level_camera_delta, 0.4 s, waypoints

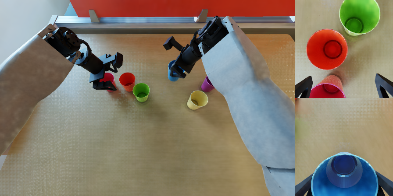R 124 426 325, -29 94 19, 53 -1 85, 75. L -144 422 266, 42 91 0, 2 -1 -100, 88. Base. Camera 549, -1 92 39, 100 1 0

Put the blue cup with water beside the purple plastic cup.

R558502486501509498489 L551503486500515506501 B500500500
